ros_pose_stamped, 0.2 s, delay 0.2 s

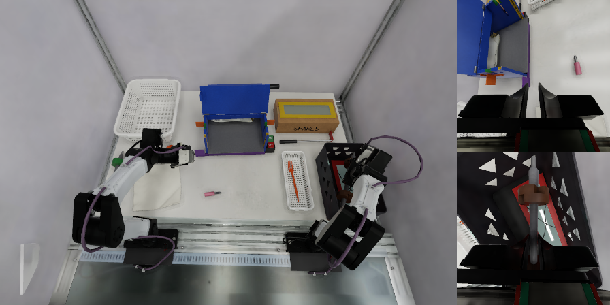R 225 -457 94, 53 -23 -81, -40 -92 0, 17. L 289 161 137, 27 -83 -48, -91 -6 -41, 20. Camera -171 2 960, 51 2 -86, 3 -100 0
right_pose: {position: {x: 0.2253, y: -0.4569, z: 0.0937}, orientation: {x: 0.932, y: -0.196, z: 0.298, w: 0.063}}
right_gripper: {position: 0.0171}
left_pose: {position: {x: 0.2893, y: 0.1613, z: 0.1367}, orientation: {x: 0.555, y: -0.658, z: 0.472, w: 0.191}}
left_gripper: {position: 0.0199}

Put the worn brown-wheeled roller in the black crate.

right_pose: {position: {x: 0.2305, y: -0.4588, z: 0.0664}, orientation: {x: 0.929, y: -0.190, z: 0.312, w: 0.066}}
right_gripper: {position: 0.0000}
left_pose: {position: {x: 0.2905, y: 0.1626, z: 0.1372}, orientation: {x: 0.557, y: -0.657, z: 0.471, w: 0.189}}
left_gripper: {position: 0.0201}
